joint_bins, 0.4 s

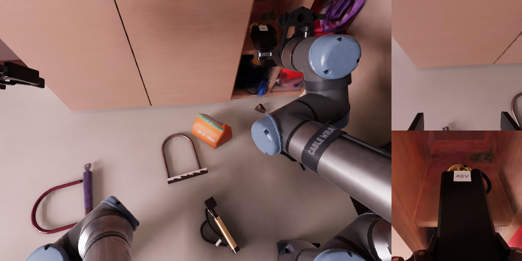R joints -60 -86 -123 -13 71 16, 603 -234 301, 77 7 -63, 9 -100 0, 65. L joints -44 -53 -111 -86 69 41, 373 384 408, 47 -2 -88, 1 -100 3, 88. Camera 72 -8 754, 48 2 -88, 1 -100 -1

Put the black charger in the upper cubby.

124 116 140 129 131 125 75 128 128 128 128 128 128 255
